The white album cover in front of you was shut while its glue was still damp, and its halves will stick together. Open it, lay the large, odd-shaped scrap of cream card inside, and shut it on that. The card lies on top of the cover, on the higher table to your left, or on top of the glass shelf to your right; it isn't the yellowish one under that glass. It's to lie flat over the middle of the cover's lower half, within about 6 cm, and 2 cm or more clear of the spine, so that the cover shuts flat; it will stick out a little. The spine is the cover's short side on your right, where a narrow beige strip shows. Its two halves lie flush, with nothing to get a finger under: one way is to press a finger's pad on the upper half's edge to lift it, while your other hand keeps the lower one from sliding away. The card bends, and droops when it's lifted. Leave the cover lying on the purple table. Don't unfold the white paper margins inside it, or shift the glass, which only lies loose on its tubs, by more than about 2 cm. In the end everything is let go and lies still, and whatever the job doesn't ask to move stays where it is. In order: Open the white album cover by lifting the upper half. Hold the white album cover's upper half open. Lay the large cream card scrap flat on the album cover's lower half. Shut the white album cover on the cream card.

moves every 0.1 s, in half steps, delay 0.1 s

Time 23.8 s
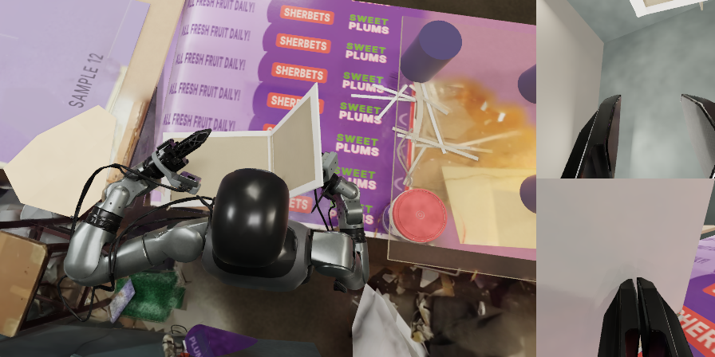C579 R514705310418484555552522583000e555711238 L472666309582478553498591540039e417668243

L436548481484478493500
L464536484487488495500
L465536479487488495500
L457538473485484495500
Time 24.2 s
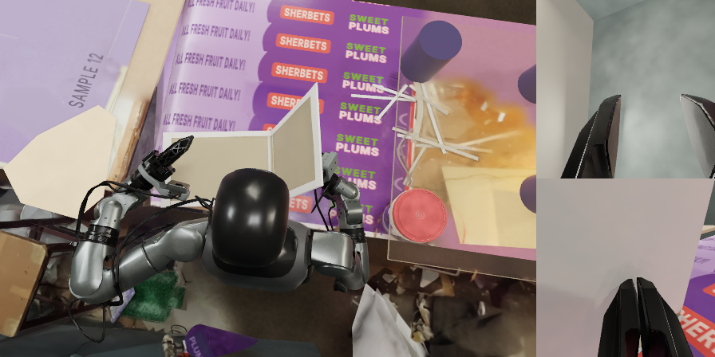C579 R514705310418484555552522583000e555711238 L462672307574479564496593536039e420669235

L442546468482478494500
L466534477487488495500
L466532475485488495500
L458536468482484494500
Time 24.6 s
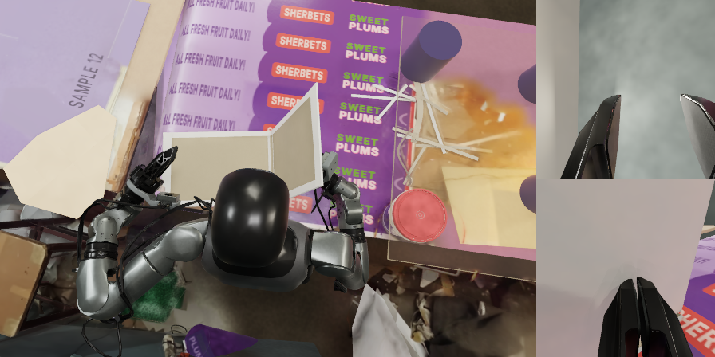C579 R514705310418484555552522583000e555711238 L452677304565481574494595530039e425670228

L442542462482478492500
L465530473487486495500
L467530471485486495500
L457534464484484493500
